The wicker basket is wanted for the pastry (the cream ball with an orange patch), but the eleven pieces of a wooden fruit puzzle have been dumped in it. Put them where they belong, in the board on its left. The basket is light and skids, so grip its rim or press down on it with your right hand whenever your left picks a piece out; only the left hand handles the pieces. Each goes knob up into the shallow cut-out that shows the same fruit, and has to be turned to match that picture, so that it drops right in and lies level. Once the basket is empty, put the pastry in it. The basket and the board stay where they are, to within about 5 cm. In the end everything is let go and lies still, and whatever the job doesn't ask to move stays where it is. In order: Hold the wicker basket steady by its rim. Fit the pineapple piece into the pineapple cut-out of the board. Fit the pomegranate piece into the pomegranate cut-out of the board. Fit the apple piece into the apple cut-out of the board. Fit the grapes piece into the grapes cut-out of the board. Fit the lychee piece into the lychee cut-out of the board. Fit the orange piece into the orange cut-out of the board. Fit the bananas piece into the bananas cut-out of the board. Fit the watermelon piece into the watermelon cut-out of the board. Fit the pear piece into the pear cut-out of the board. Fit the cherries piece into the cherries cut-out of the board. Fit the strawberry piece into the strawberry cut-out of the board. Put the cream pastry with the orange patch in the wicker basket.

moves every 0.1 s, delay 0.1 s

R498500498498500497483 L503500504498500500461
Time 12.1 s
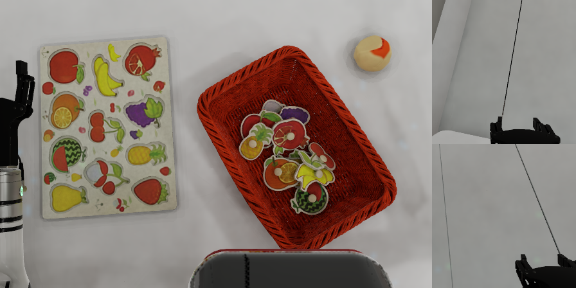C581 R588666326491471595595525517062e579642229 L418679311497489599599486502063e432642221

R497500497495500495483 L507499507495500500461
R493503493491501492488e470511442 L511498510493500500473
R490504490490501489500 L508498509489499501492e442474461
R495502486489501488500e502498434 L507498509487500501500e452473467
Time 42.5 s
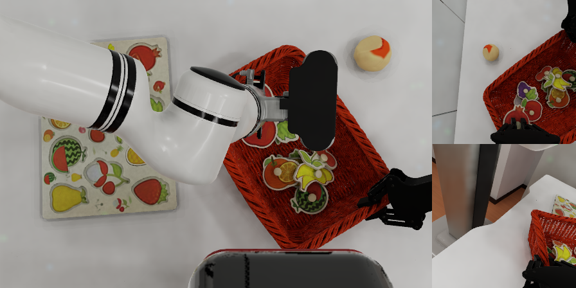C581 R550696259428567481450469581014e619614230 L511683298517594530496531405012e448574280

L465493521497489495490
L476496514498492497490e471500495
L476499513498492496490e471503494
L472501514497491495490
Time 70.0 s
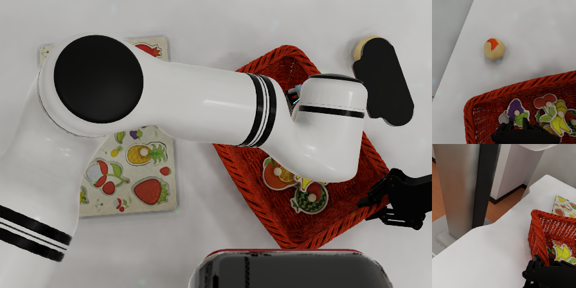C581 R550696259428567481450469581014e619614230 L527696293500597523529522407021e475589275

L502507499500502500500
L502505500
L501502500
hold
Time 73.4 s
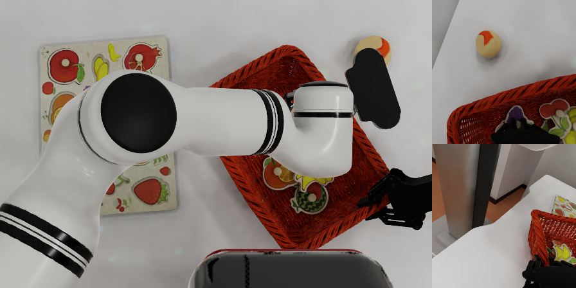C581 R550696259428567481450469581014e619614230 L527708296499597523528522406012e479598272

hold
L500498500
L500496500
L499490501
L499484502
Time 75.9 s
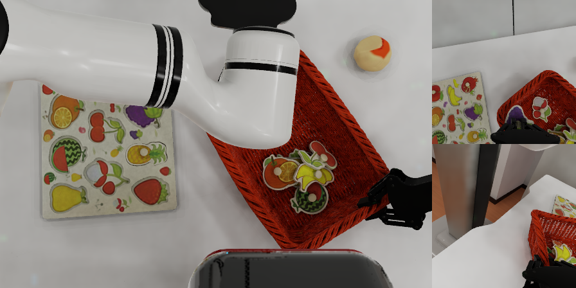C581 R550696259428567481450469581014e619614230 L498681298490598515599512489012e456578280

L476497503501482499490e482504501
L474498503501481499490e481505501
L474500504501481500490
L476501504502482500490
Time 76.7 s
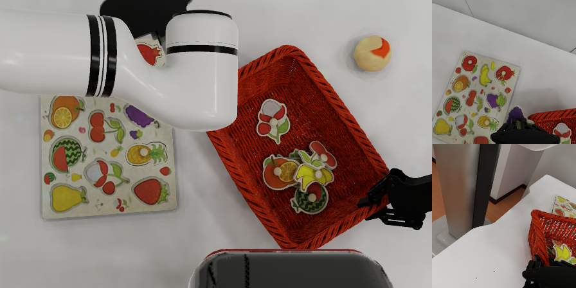C581 R550696259428567481450469581014e619614230 L481683299486598512591508542012e445580280

L477510503502482501490
L479511503502482500490e489515498
L481513502502482500490e490517498
L482516501502481501490
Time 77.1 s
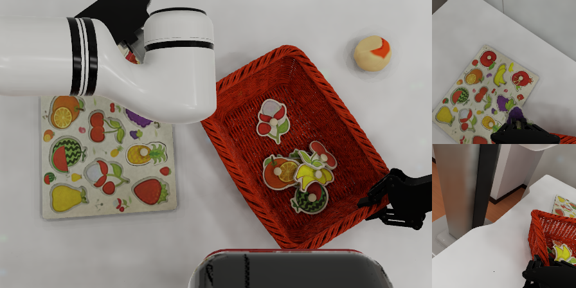C581 R550696259428567481450469581014e619614230 L473687300483598510576506565012e442584280

L484518500502482501490
L486518500502482501490
L488519500502482500490
L490520500502482500490
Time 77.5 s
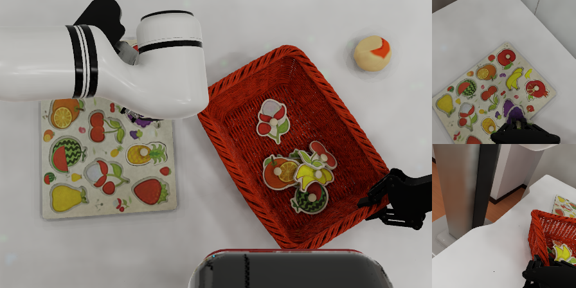C581 R550696259428567481450469581014e619614230 L468695300481598508556504583012e441590279

L492521500503482501490
L494521499503483501490
L497513498501491501490
L497511499500496501490
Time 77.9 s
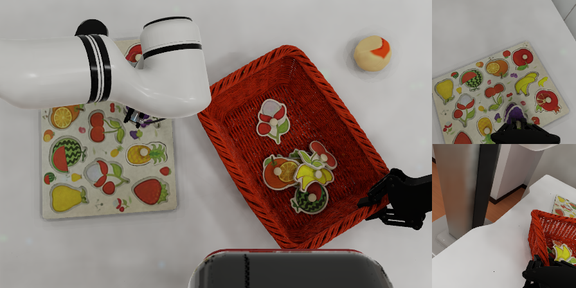C581 R550696259428567481450469581014e619614230 L466702300479597507536501593012e442596278

L498512501501496500490e501514496
L498512500501496500490e501514496
L498510498500497501490
L498508500500497501490
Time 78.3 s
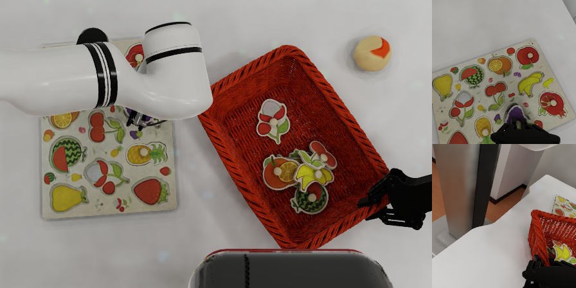C581 R550696259428567481450469581014e619614230 L465706301478597506532501595012e443600277

L498507500
L498507500501498500490
L498507500501498500490
L498506500
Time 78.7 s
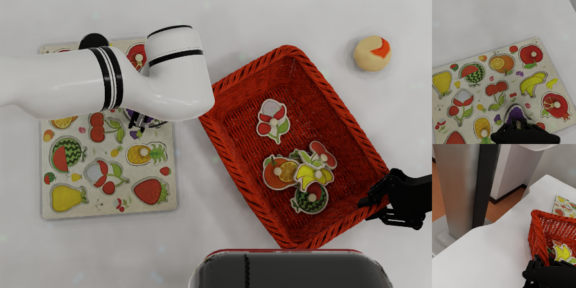C581 R550696259428567481450469581014e619614230 L465709300478597506529500596012e444602277

L498503500
hold
hold
hold
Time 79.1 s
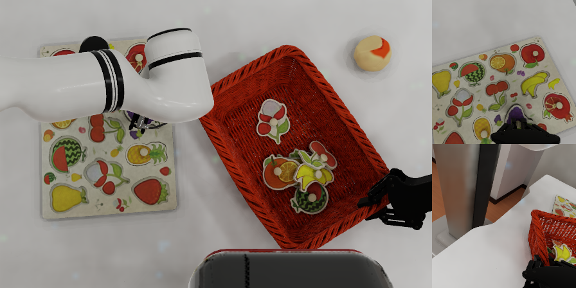C581 R550696259428567481450469581014e619614230 L465710300478597507529500596012e444603276

hold
hold
hold
hold
L500501500
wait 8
L500501500
L500502500
hold
L500502499
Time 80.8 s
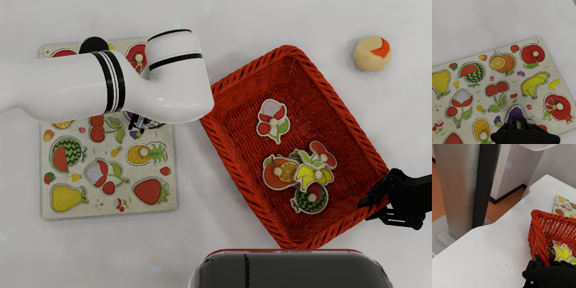C581 R550696259428567481450469581014e619614230 L465711300478597507529500596012e444603276

hold
L500502500
hold
hold
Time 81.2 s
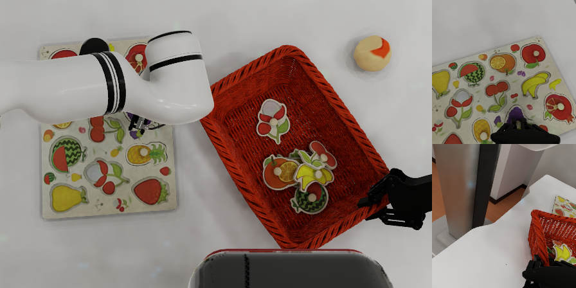C581 R550696259428567481450469581014e619614230 L465711300478597507529500596012e444604276

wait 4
L500500500500500500514
L500500500500500500509
L500500500500500500507
hold
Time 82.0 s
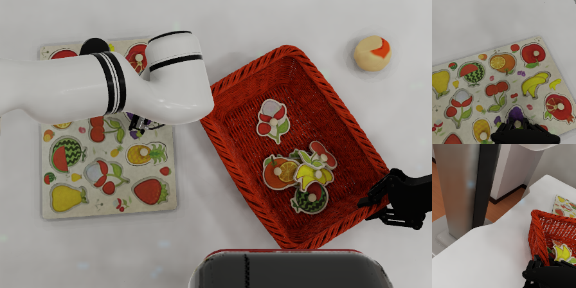C581 R550696259428567481450469581014e619614230 L465711300478597507529500596021e444604276

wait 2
L500494500
L500488500
L501479502499503500500
L501474502499506499500
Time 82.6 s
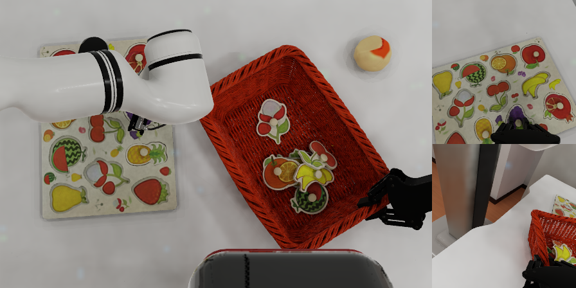C581 R550696259428567481450469581014e619614230 L465708300478597506531501595021e443601277

L504471503498510498500
L506470502497514498500
L513469503497516498500
L516470501497516498500
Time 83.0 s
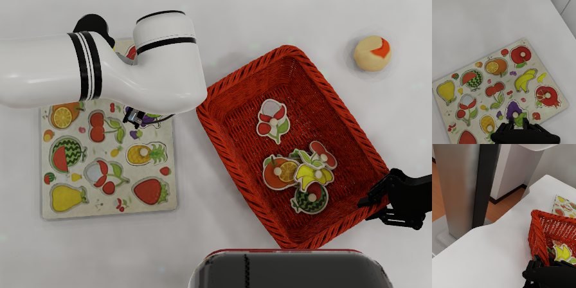C581 R550696259428567481450469581014e619614230 L468697299482598505549505587021e440594278

L522473501497516498500
L525477500497517498500e507492502
L530482500498517497500e511496502
L531487497497517498500
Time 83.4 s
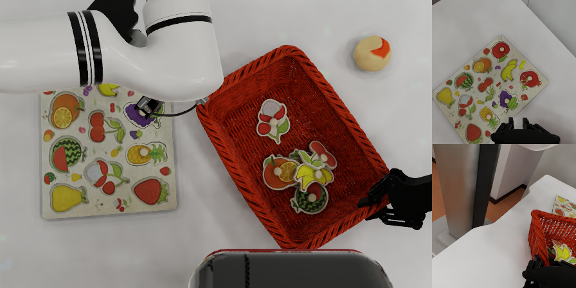C581 R550696259428567481450469581014e619614230 L478687299486599505569506572021e443589280

L534490496497517497500
L535492497498517497500
L535496497498517497500
L537499497498517497500
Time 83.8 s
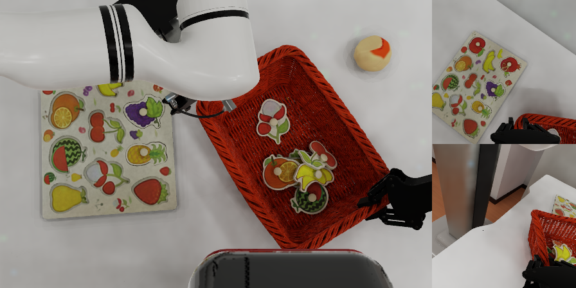C581 R550696259428567481450469581014e619614230 L491685298491599504585506552021e450589280

L537503496498517497500
L537505495498518497500e521511497
L536508495498518496500e520514496
L533511495498517497500
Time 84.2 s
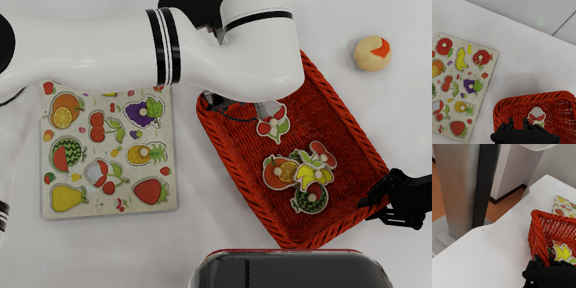C581 R550696259428567481450469581014e619614230 L505687297496600503596503529021e458591279

L530513496498516497500
L527513496499514497500
L520511496499510498500
L514511497500507499500
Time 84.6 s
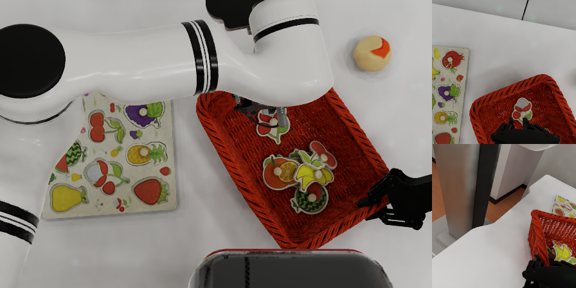C581 R550696259428567481450469581014e619614230 L515692296499600501600501509021e464595278

L509512498500505499500
L507511498500504499500
L504509499500503499500
L504507499
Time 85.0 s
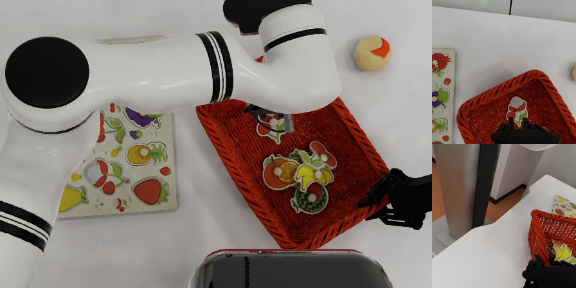C581 R550696259428567481450469581014e619614230 L518696295501600501600499503021e467598276

L503506500499502500500
L504506499
L505506498500502499500
L505505498
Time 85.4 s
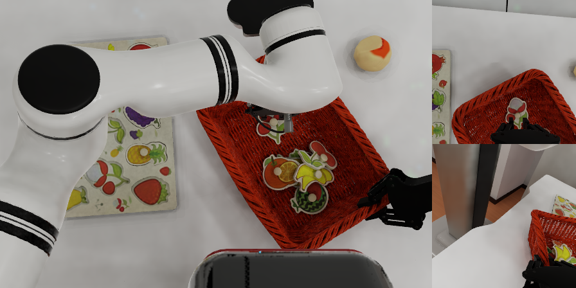C581 R550696259428567481450469581014e619614230 L519699295501600501600499500021e468599275

L502503500
hold
hold
hold
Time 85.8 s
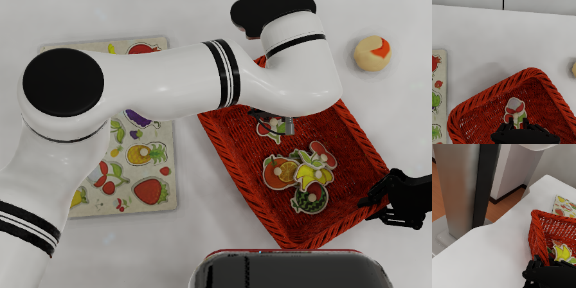C581 R550696259428567481450469581014e619614230 L519700295501600501600499500021e468600275

L501502500
L501505500
L500507499
L499507499
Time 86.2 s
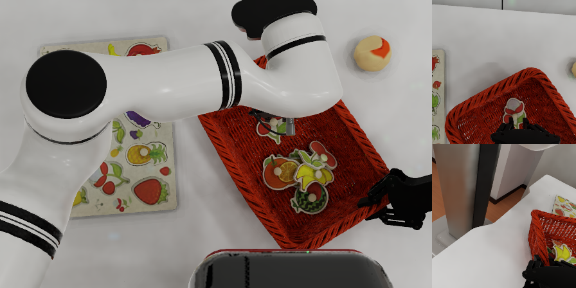C581 R550696259428567481450469581014e619614230 L519701295501600501600499499021e469601275

L500507499
L500505500
L500506499
L499507499
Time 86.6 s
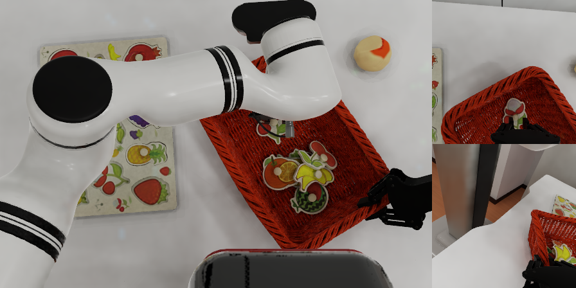C581 R550696259428567481450469581014e619614230 L520703295502600501600498500021e469602274

L499508499
L500508500
L500508500501500500500
L500505499e500497501
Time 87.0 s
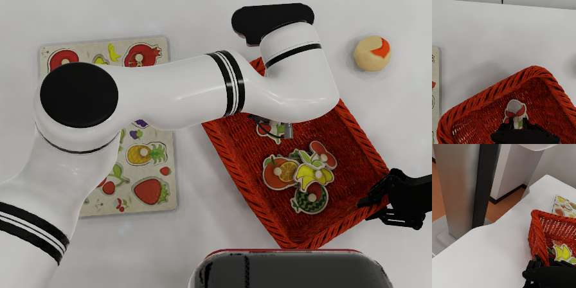C581 R550696259428567481450469581014e619614230 L519706296501600502600499500021e470603273

L500505498e501497501
L502504501
L500505501
L500505499
